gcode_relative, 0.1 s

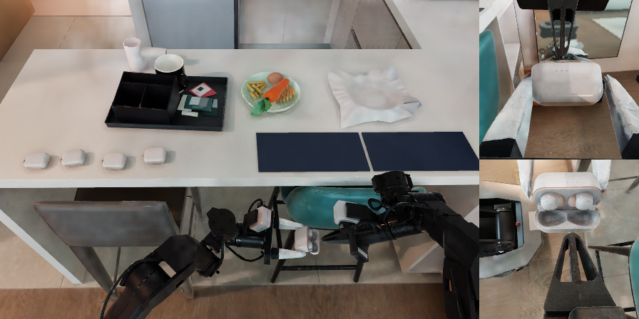R 335 -191 44, 6 73 -68, 100 -7 1, 0. L 338 -132 35, -7 -99 7, -100 8 1, 60. Camera 1 2 749, 62 1 -79, 4 -100 1

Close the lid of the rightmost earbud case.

T1 G91 G1 X-0.6 Y2.9 Z-8.1 A1.4 B0.3 C-0.2 S0.0
T2 G91 G1 X0.0 Y0.0 Z0.0 A0.0 B0.0 C0.0 S19.1
